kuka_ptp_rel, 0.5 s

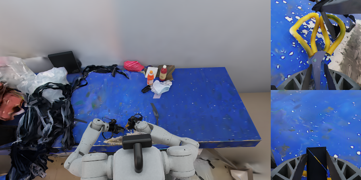R joints -68 -58 25 -102 50 33 -29, 419 37 89, 60 42 -68, 58 -81 1, 32. L joints 78 -52 -56 -74 -24 25 -57, 362 100 38, 7 -78 -63, -79 -42 44, 23. Camera -104 8 1305, 57 -3 -82, -7 -100 -2

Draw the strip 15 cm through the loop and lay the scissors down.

R: PTP_REL {A1 -4.68, A2 -1.61, A3 -0.13, A4 -4.33, A5 -9.92, A6 -4.65, A7 -9.18}
R: GRIP(0.0)
L: PTP_REL {A1 -6.38, A2 -3.25, A3 2.54, A4 11.62, A5 -2.40, A6 0.17, A7 -11.74}
L: GRIP(0.0)
